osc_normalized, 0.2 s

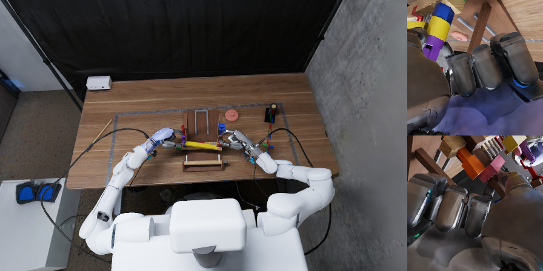R 503 -102 141, 3 94 -33, -100 3 0, 8, tips -55 -157 232, -54 -172 233, -27 -148 136, -6 -149 133, 15 -156 127. L 504 88 132, -7 -75 -66, 99 -11 1, 22, tips -52 157 227, -52 188 228, -23 156 128, -5 159 123, 14 165 116. Camera -113 17 1304, 48 -2 -87, -4 -100 0

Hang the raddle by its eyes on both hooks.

[0.031, 0.001, -0.001, 0.000, 0.000, 0.000, 1.00, 0.000, 0.000, 0.000, 0.000, 0.000, 0.000, 0.000, 0.000, 0.000, 0.000, 0.000, 0.000, 0.000, 0.000, 0.000, 0.038, -0.003, 0.001, 0.000, 0.000, 0.000, 1.00, 0.000, 0.000, 0.000, 0.000, 0.000, 0.000, 0.000, 0.000, 0.000, 0.000, 0.000, 0.000, 0.000, 0.000, 0.000]
